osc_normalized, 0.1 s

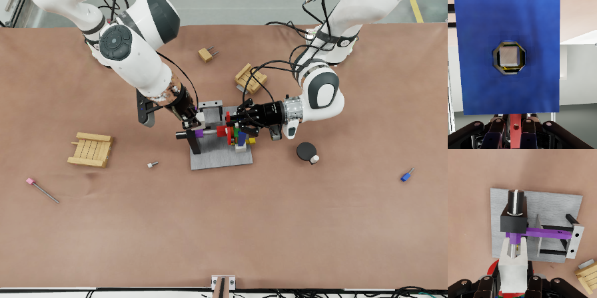R 479 -71 262, -4 28 -96, -98 -20 -2, 33. L 477 34 240, 14 -99 -8, 99 14 2, 17. Camera 827 30 932, -34 -2 -94, 0 100 -2

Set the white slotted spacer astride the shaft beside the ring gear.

[0.010, 0.023, -0.012, 0.003, 0.007, -0.020, 0.99, 0.000, 0.000, 0.000, 0.000, 0.000, 0.000, 1.00]
